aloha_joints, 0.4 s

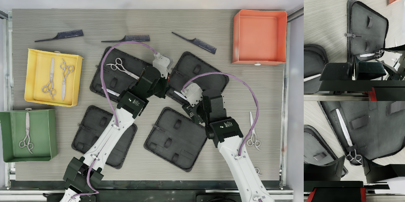R joints 13 114 75 -33 -5 -27, 396 -213 22, 29 16 -94, 65 -76 7, 56. L joints -33 148 122 -22 21 -21, 485 -87 21, 33 -64 -69, -41 -76 51, 0. Camera 450 -5 844, -3 -2 -100, 1 -100 2
[-0.578, 2.578, 2.123, -0.387, 0.365, -0.374, 0.00, 0.228, 1.981, 1.314, -0.568, -0.087, -0.480, 0.60]

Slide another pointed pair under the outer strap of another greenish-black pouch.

[-0.580, 2.592, 2.136, -0.412, 0.363, -0.368, 0.00, 0.236, 1.987, 1.315, -0.528, -0.108, -0.502, 0.57]
